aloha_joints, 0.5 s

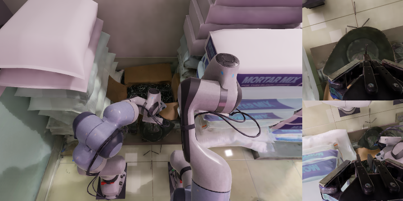R joints -16 -54 6 -113 6 66 1, 203 -242 720, 9 -1 -100, 17 99 0, 24. L joints 0 -2 -39 -139 -12 129 -18, 319 -48 270, -22 -1 -98, 22 97 -6, 2. Camera -176 0 1379, 54 -3 -84, -2 -100 2
[0.005, -0.029, -0.688, -2.432, -0.207, 2.247, -0.310, 0.03, -0.272, -0.945, 0.109, -1.979, 0.099, 1.149, 0.016, 0.27]

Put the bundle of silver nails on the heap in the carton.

[-0.003, 0.203, -0.629, -2.177, 0.040, 2.228, -0.442, 0.00, -0.272, -0.945, 0.109, -1.979, 0.099, 1.149, 0.016, 0.28]
